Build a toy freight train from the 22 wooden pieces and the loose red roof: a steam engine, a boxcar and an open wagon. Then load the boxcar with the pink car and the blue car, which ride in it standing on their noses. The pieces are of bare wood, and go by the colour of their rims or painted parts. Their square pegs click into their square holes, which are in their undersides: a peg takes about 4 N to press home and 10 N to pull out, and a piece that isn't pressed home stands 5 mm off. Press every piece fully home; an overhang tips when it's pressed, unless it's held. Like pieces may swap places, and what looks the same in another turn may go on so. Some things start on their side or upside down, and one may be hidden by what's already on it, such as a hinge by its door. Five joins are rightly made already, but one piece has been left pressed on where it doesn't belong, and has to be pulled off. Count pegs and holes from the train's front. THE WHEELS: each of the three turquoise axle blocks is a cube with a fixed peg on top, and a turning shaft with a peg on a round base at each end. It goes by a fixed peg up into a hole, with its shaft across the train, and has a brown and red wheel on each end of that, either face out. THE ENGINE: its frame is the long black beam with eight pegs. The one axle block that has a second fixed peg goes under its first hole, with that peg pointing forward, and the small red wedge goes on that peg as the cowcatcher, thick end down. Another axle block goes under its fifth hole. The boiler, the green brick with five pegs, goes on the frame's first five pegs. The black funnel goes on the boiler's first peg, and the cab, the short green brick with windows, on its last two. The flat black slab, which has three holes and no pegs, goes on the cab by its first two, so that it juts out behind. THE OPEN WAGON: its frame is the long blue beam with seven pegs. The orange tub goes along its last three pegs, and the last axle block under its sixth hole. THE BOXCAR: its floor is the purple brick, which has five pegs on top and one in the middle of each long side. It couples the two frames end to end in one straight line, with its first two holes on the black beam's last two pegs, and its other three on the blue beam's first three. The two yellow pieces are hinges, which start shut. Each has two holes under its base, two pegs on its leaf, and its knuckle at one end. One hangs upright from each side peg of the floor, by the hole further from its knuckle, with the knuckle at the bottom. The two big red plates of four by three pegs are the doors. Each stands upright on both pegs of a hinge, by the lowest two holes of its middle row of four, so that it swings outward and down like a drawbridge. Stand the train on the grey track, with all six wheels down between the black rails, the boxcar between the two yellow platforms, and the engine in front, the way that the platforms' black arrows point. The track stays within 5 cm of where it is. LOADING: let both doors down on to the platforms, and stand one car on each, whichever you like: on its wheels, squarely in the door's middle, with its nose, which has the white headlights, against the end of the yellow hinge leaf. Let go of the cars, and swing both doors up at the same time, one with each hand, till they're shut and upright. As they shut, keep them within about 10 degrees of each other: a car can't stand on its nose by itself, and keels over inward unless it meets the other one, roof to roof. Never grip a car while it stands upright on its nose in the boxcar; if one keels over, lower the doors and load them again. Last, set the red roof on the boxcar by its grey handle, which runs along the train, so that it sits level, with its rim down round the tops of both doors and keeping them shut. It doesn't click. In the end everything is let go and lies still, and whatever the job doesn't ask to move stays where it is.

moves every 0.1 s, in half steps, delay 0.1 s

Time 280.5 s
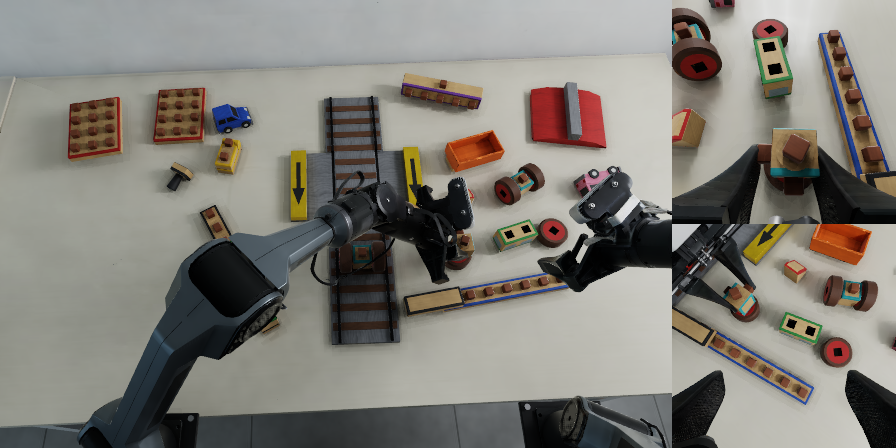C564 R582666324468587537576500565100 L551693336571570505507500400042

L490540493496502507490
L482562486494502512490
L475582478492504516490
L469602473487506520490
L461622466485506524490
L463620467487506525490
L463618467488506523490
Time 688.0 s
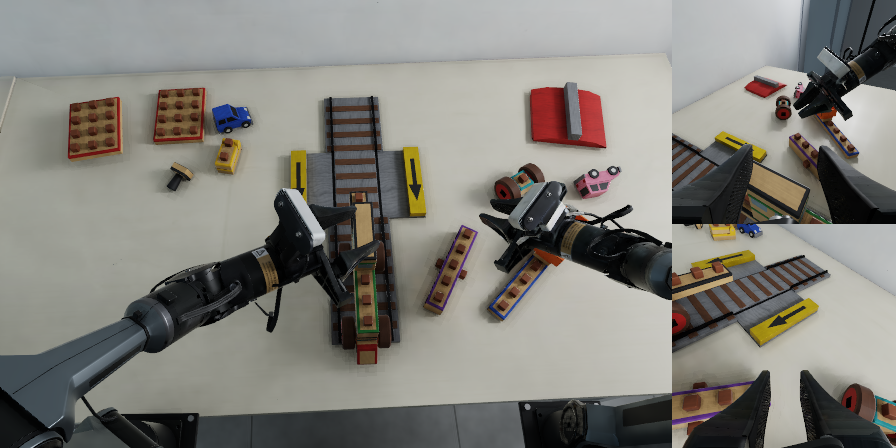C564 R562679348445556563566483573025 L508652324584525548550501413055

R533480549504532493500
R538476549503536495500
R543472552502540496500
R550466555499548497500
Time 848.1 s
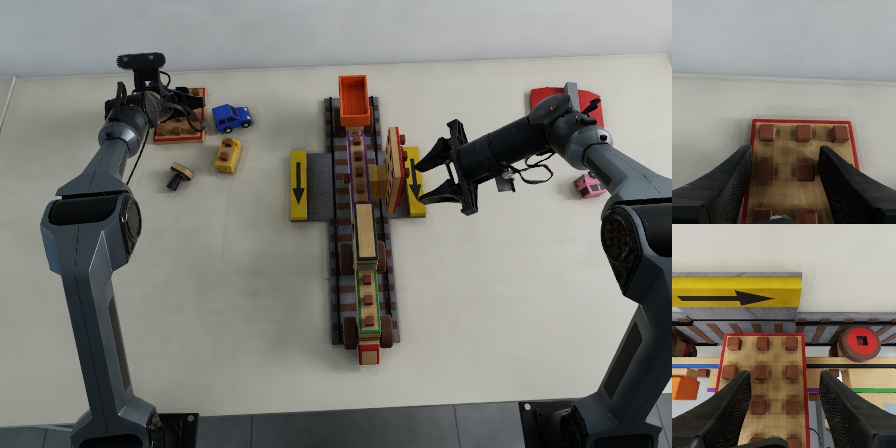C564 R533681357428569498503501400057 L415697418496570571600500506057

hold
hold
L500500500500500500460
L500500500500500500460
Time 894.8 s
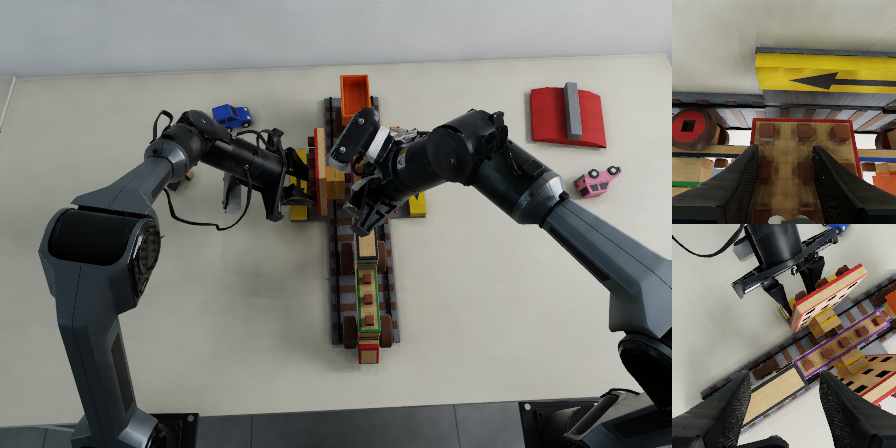C564 R506654338458587524549500587057 L488686358570571503496500600045

L495500497
L495500497
L495500497
L496500498
L497500496
L496500498
L496500498
L496500498
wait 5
L503500499
L504502500
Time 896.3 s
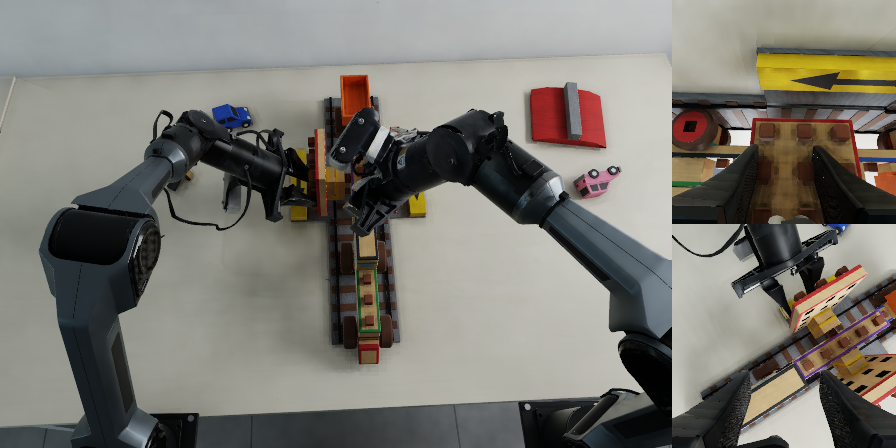C564 R506654338458587524549500587057 L487686358570571502497500600045

L506502501
L506502501
L506500501
L509500500
L511500501
L511500501
L511500501
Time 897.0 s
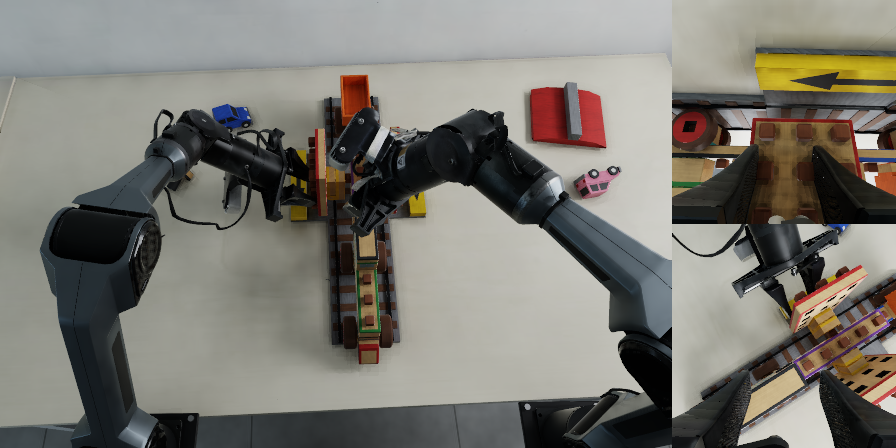C564 R506654338458587524549500587057 L488686358570571502497500600045

L509500500
L507500499
L504500500
L504500500
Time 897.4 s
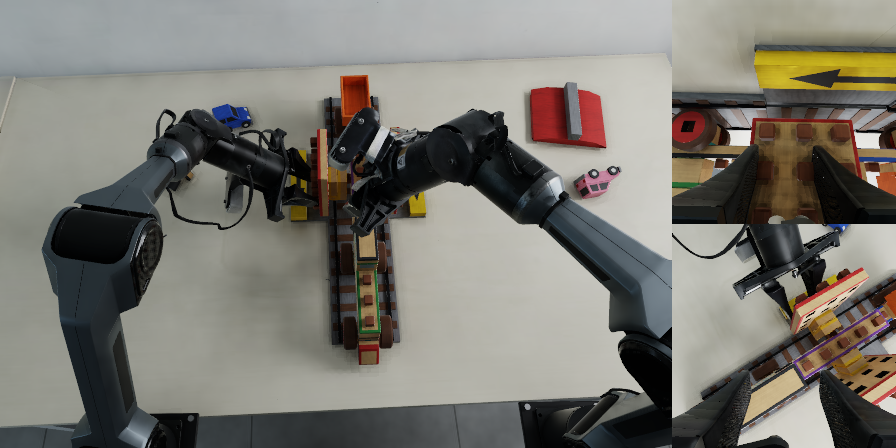C564 R506654338458587524549500587057 L489686358570571502498500600045

L504500500
L504500500
hold
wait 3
R515462506512494506460
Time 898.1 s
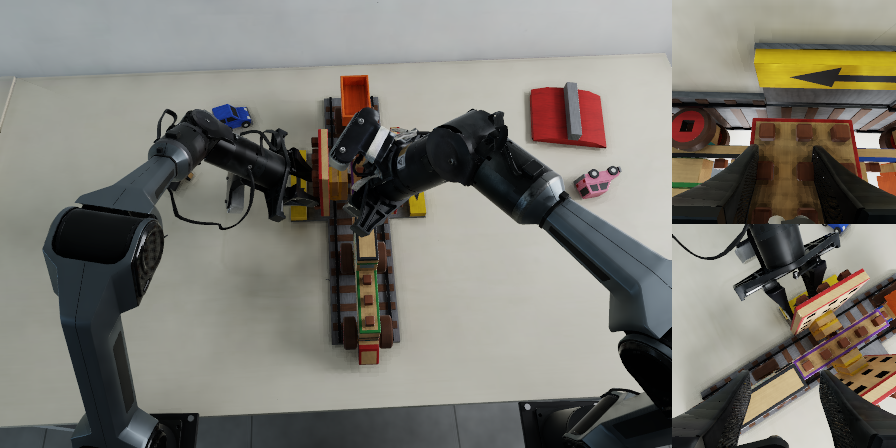C564 R506654338458587524549500587057 L489686358570571502498500600045

R529424513526488511460
R544416527536480509460
R554424539539476507477
R561456552538472500494
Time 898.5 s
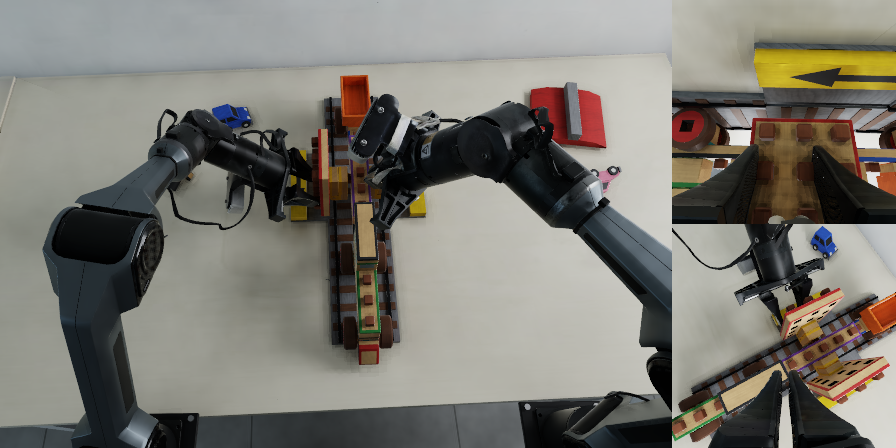C564 R512642341452581532540488591000 L489686358570571502497500600045

R565478556537472494500
R544490541525480495500
R540508541519482494500
R543524547515482492500
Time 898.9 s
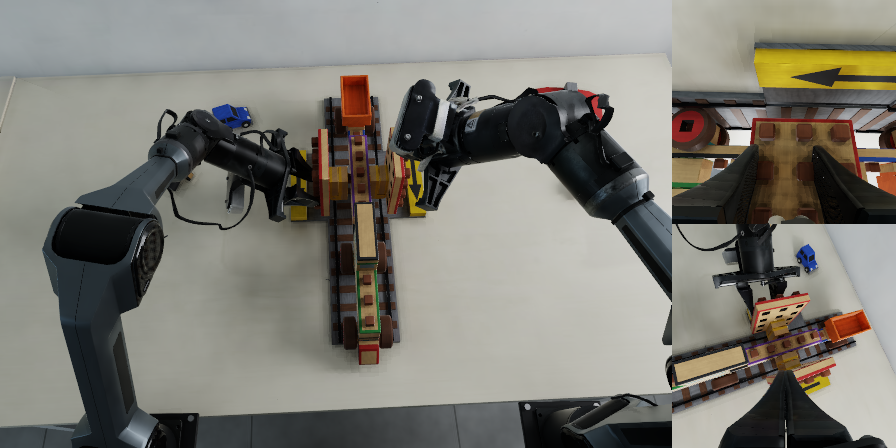C564 R521640347450578538527473592000 L489686358570571502497500600045

R549534553516482490500
R549552554511482488500
R546564551506484489500
R544570550503484490500
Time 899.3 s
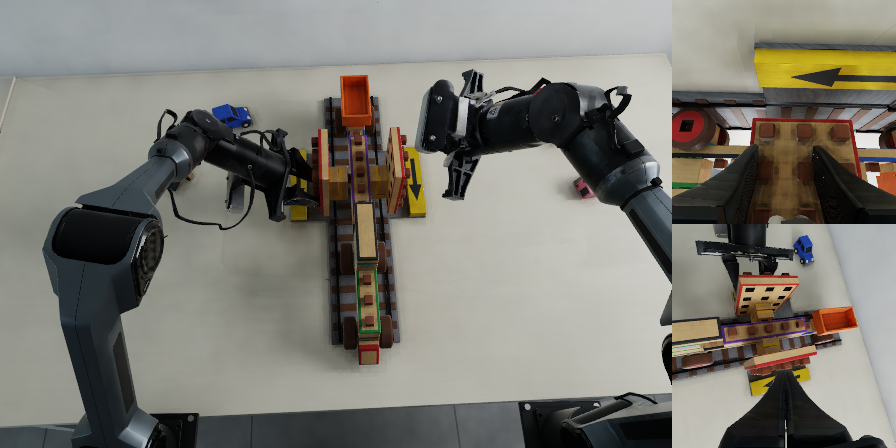C564 R531648355451579537513465593000 L489686358570571502497500600045

R542576544500486491500
R541578539497488492500
R540580536496490491500
R538584531494490495500
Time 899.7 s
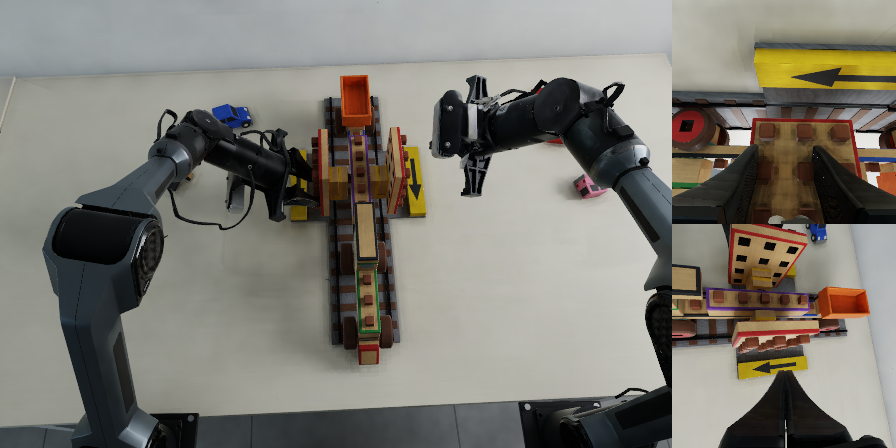C564 R537660361453582532503465594000 L489686358570571502497500600045

R535586527491492495500
R535588523491492495500
R528590516488494496500
R523594512486494497500
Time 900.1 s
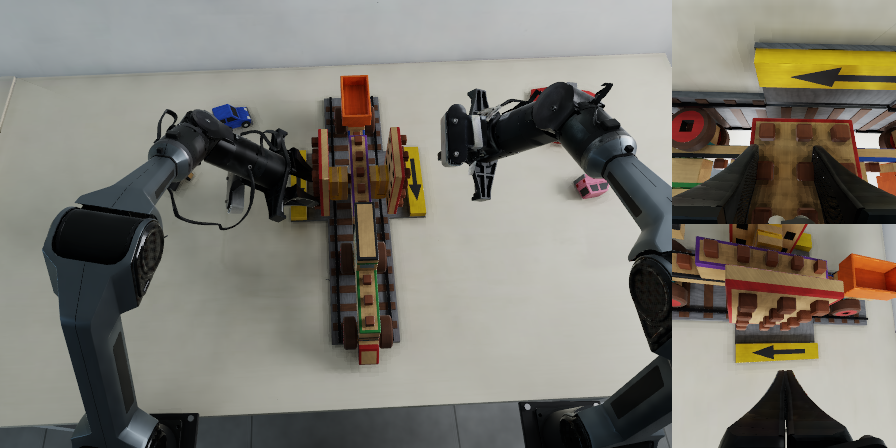C564 R542671363454585526498470595000 L489686358570571502497500600045

R519592507485496499500
R513564505488498501500
R487538503493500501500
R467520503
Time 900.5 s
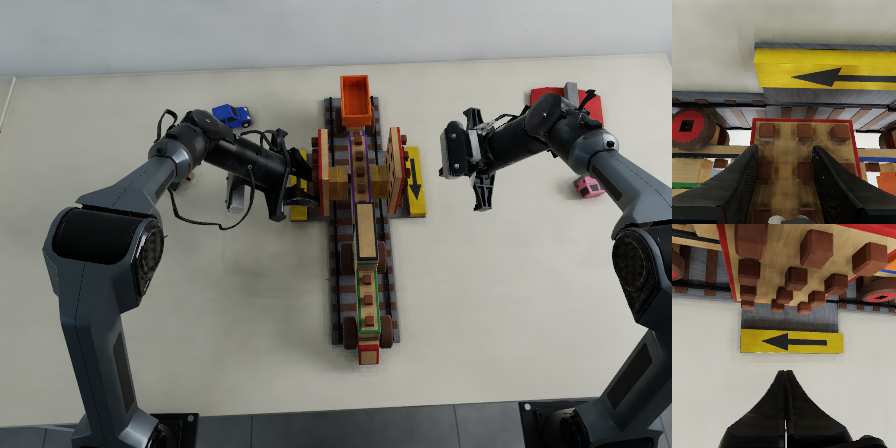C564 R543683363455587519494477597000 L489686358570571502497500600045

R460514504
R458512503
R466508505
R473506509
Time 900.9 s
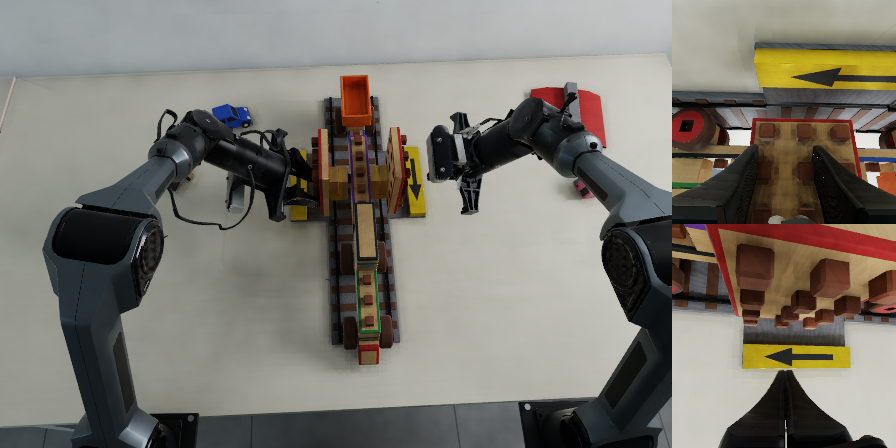C564 R538684362455587518494477597000 L489686358570571502497500600045

R478506509
R480506508
R480506508
R480506508
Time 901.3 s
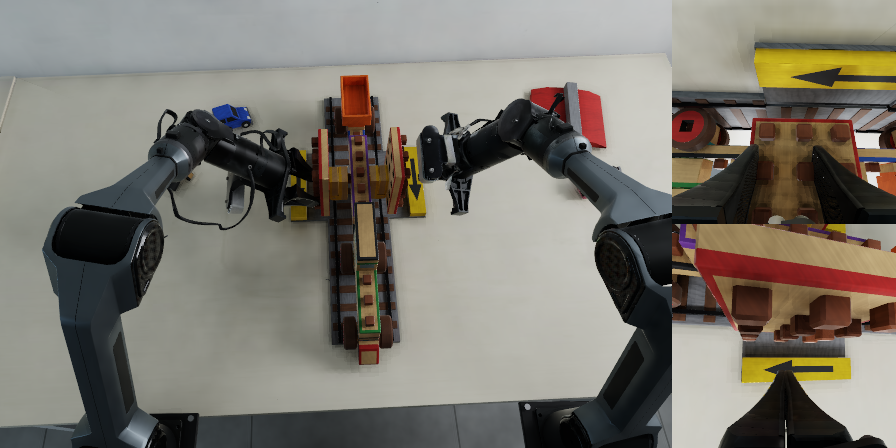C564 R534684362455587518494477597000 L489686358570571502497500600045

R480504508
R487504507
R494506508
R498506508
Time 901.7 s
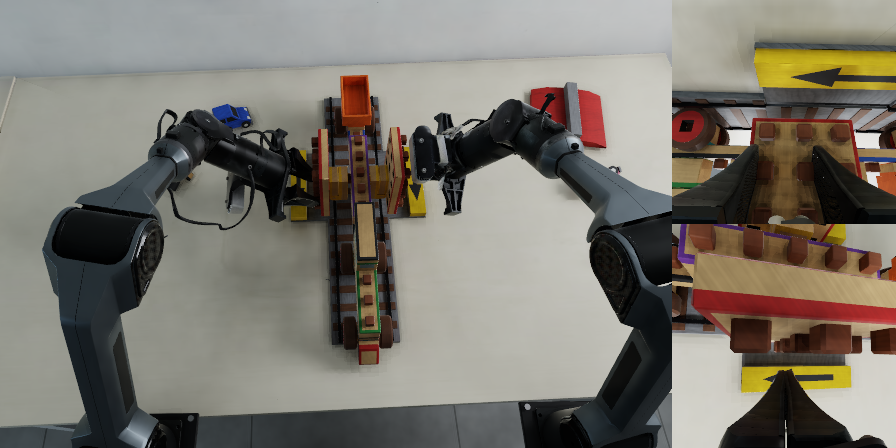C564 R532684362455587518495477597000 L489686358570571502497500600045

R498506508
R498506508
R498506508
R498506508
R496504507
R498502504
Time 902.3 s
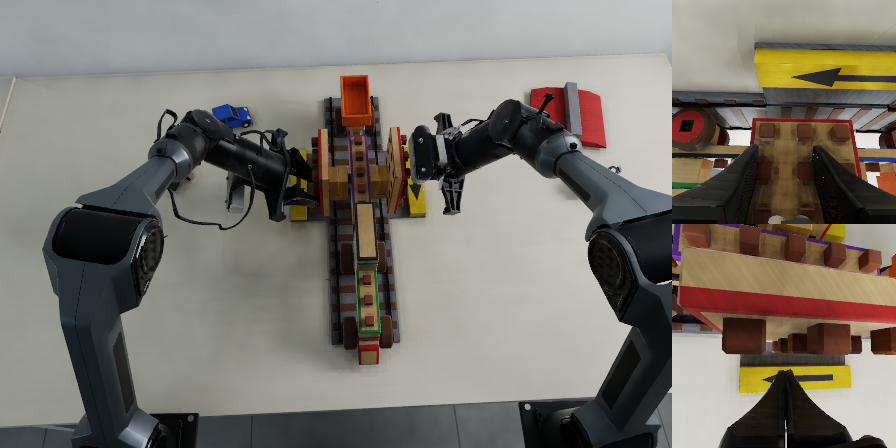C564 R532685363455587518495477597000 L489686358570571502497500600045

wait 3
R493500501
R487502500
R485502499
R487500500
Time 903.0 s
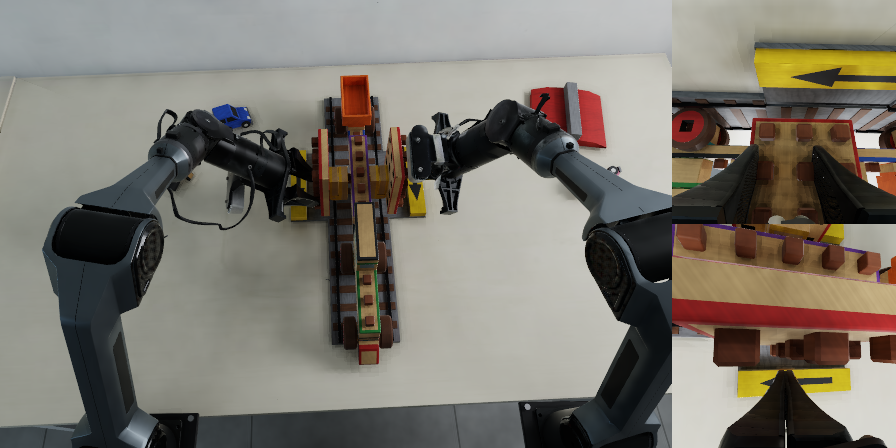C564 R531685363455587518495477597000 L489686358570571502497500600045

R488500501
R490500502
R493500501
R496500500
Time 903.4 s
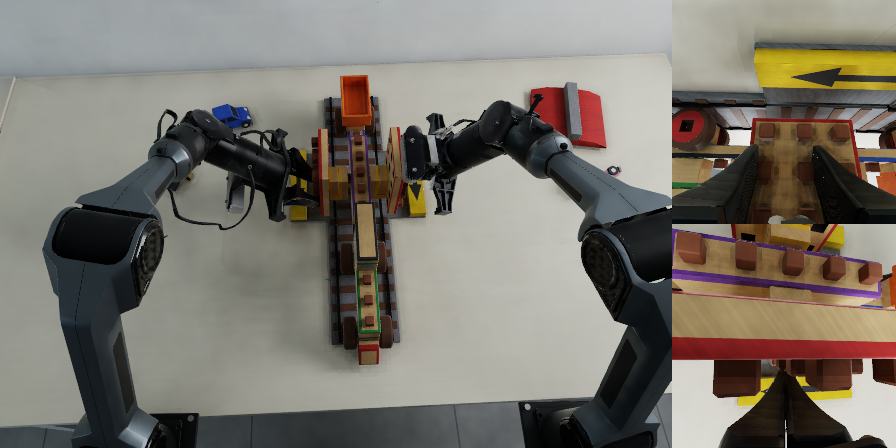C564 R529685363455587518496477597000 L489686358570571502497500600045

hold
hold
hold
R484496496499498502500 L514494494500502496490
R470492489497496505500 L530490486499506493490
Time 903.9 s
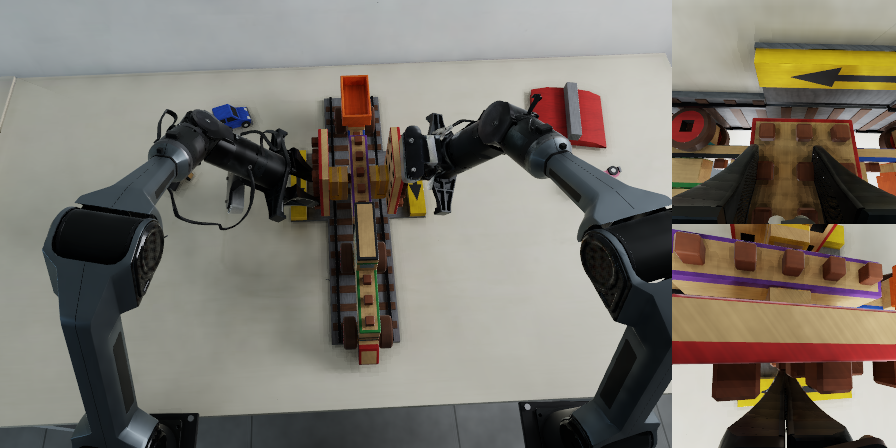C564 R529685363455587519496477597000 L489686358571571502497500600045

R453486482495496509500 L547482479498508490490
R439482475495494513500 L562476471497512487490
R440482476496494512500 L556476470497512487490
R444484478496494512500 L552478473497512489490
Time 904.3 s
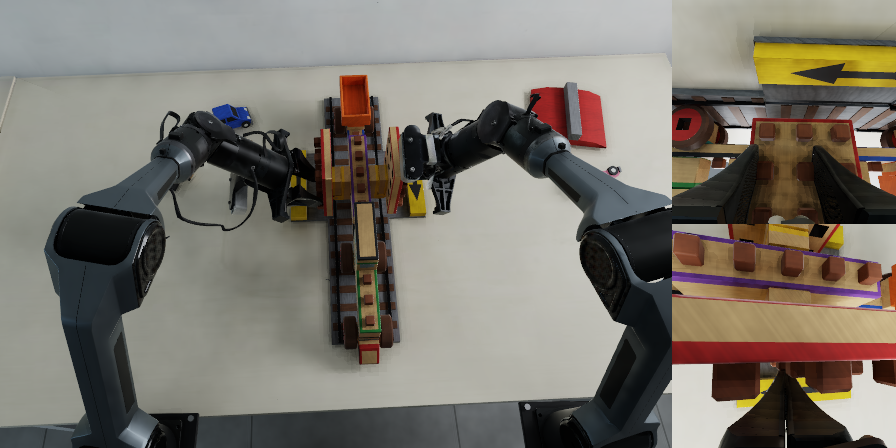C564 R529685363455587519496477597000 L490686358571571503496500600045

R444484478496494512500 L552478473497512489490
R444484478496494512500 L552478473497512489490
R444484478496494512500 L552478473497512489490
R459488483498494508500 L540484480497508492490
R470492489499496506500 L528488485498506495490
R479494493500498504500 L521492490500506496490
R478494491 L522492489500506496490
R484496492 L515494492499504497490
R489496494499498502500 L510496494
R493498496 L505498496501502498490
R497498496 L501498498
R501500498500498500500 L496500500500502500490
R503500499 L493500501
L491500500
L489500499
L489500499
L489500499
L489500499
L491500500
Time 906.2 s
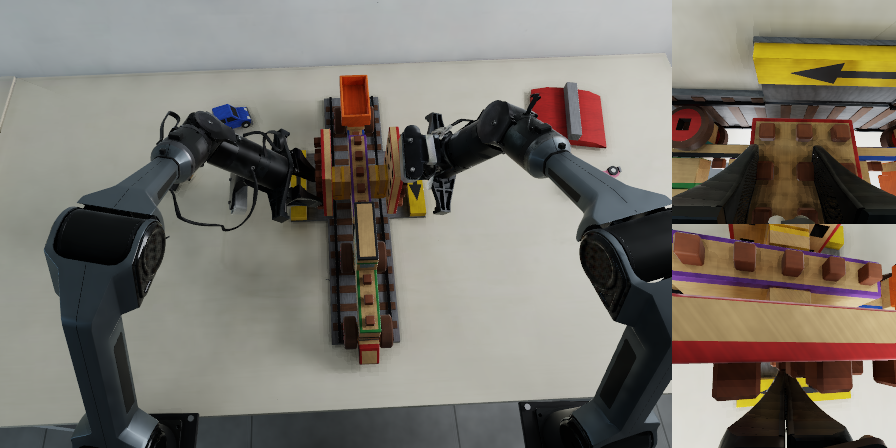C564 R529685363455587519495477597000 L490686358571571503497500600045

L489500499
L492500498
L492500498
L492500498
L492500498
L492500498
L495500497
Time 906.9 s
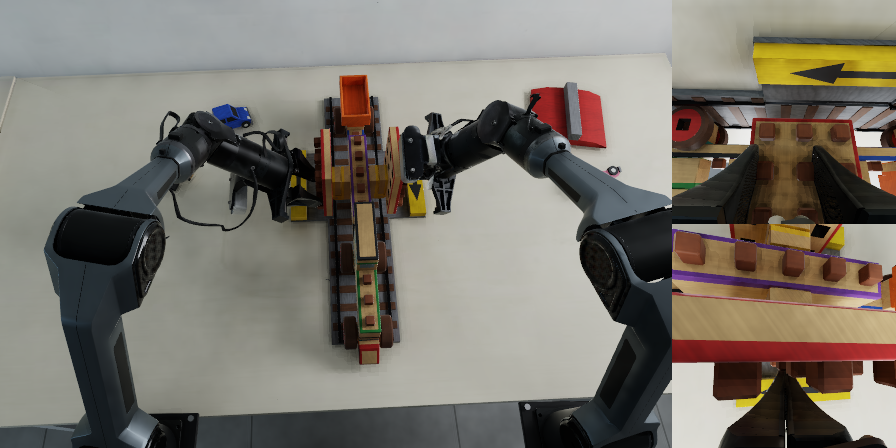C564 R529685363455587519495477597000 L490686358571570502497500600045

L495500497
L496500500
L496500500
L496500500
L496500500
L496500498
L496500500
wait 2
R512500499 L501500498502500501514
R523498499 L505502498502500501513
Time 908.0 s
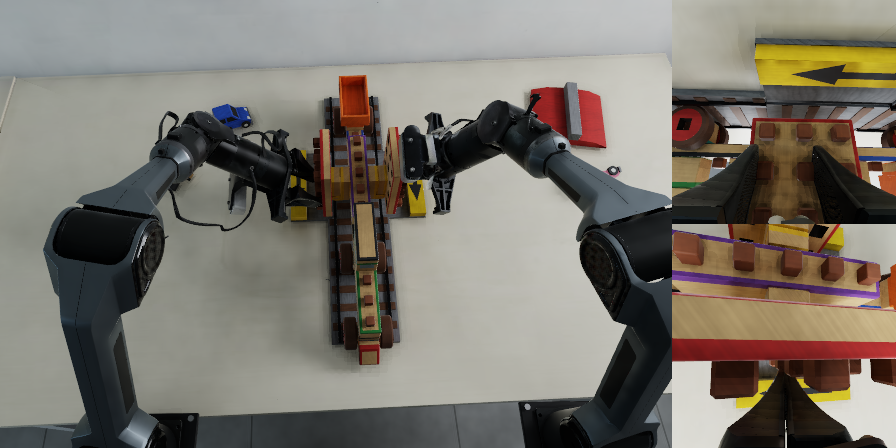C564 R529685364455587519495477597000 L490686357571570502497500600051

R549498501 L505502498502500501511
R570500500 L504502500
R555498497 L504502500
R530494495 L504502500
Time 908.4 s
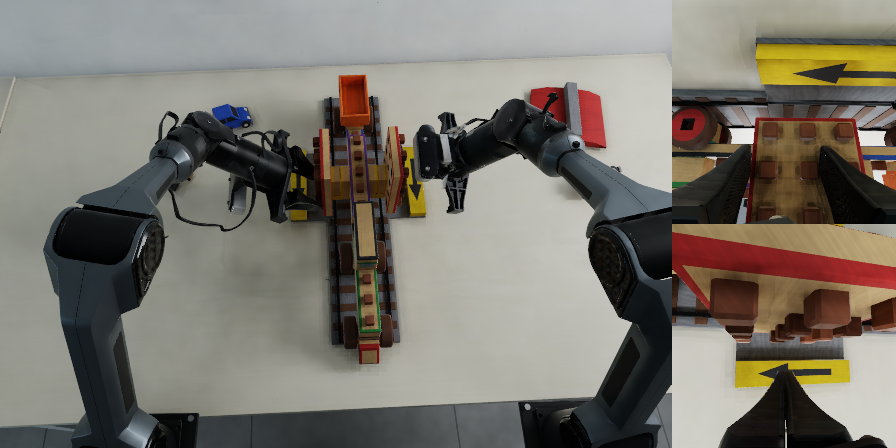C564 R537686364455587519495477597000 L490686357571570501498500600057

R508492493 L475492496502496505500
R504492493 L446482495504496509500
R504494493 L431478494506496510500
R504494493 L417498504511496522500
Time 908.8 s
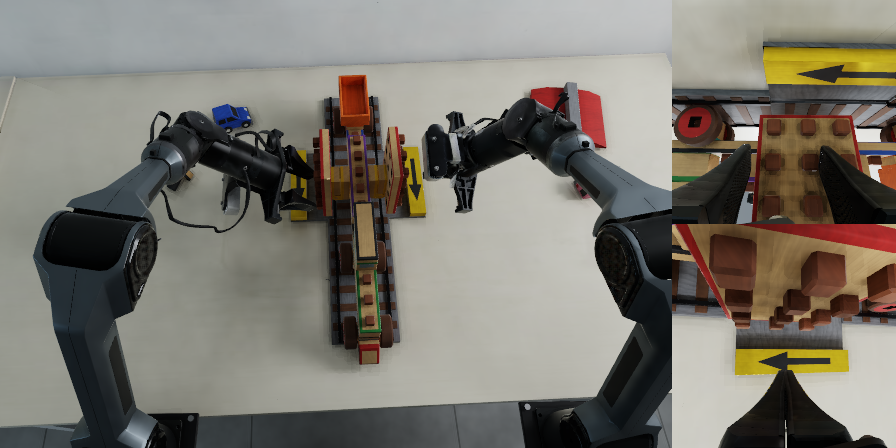C564 R538685364455587519495477597000 L483683356569572505496497600057

R504494493 L415518512517498532500
R504494493 L434524515517498529500
R504494493 L430528522519498532500
R505496496 L421528527523498534500
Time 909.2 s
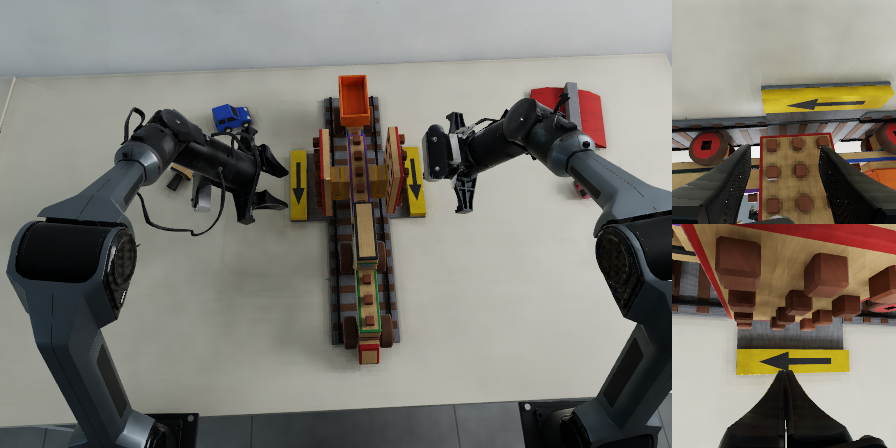C564 R538685364455587519495477597000 L473685357560580510497490599057

R503498499 L431522525518498530500
L425520529520498531500
L417520529523500534500
L430516527520500531500
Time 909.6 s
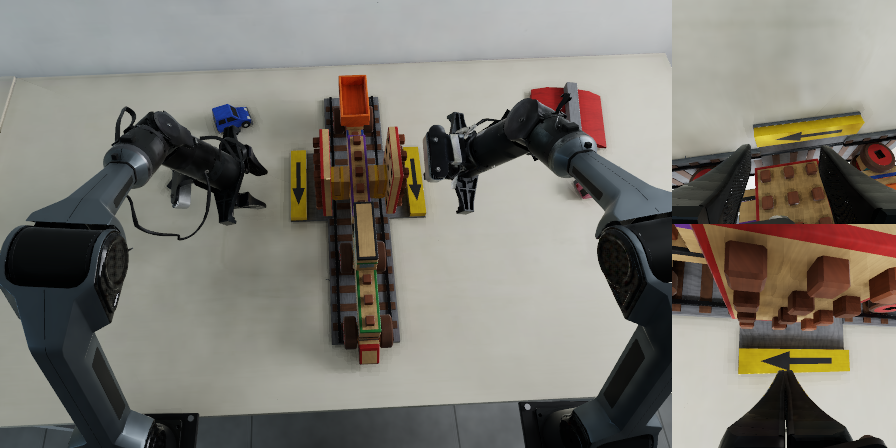C564 R538685363455587518495477597000 L461688360545588518501480598057

L425512529522502532500
L416510531525502535500
L428508526520502531500
L422504529524502533500
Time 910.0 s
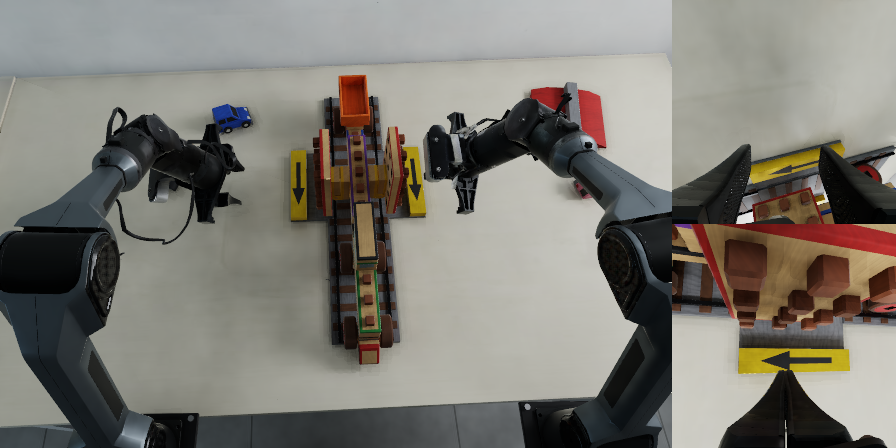C564 R538685364455587518495477597000 L451690363533591525505472596057

L416500531525504535500
L432498528521504529500
L426494529522506532500
L418492532525508535500
